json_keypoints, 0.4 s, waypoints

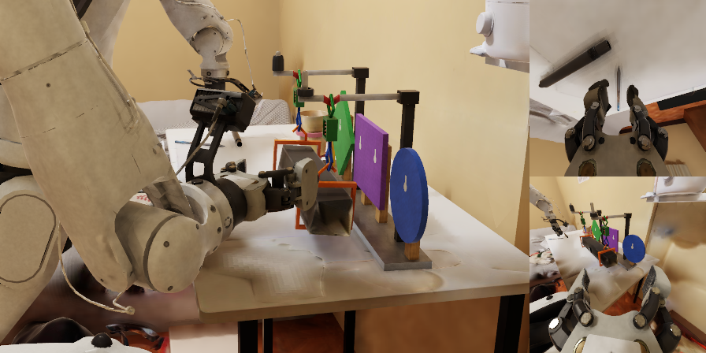R 313 -346 215, 63 77 7, 77 -63 2, 100. L 257 627 45, 0 0 -100, -41 -91 0, 30. Camera 215 -1115 445, 10 95 -29, 99 -10 0
{"right": {"points": [237.3, -438.3, 206.0, 266.5, -307.7, 213.9, 359.3, -383.4, 215.9]}, "left": {"points": [256.1, 627.4, 165.2, 246.4, 604.2, 45.3, 266.7, 649.7, 45.2]}}

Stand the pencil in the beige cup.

{"right": {"points": [237.5, -438.5, 206.1, 266.8, -307.9, 214.0, 359.4, -383.7, 216.1]}, "left": {"points": [254.5, 626.5, 131.5, 244.2, 604.3, 11.5, 265.3, 648.7, 11.6]}}
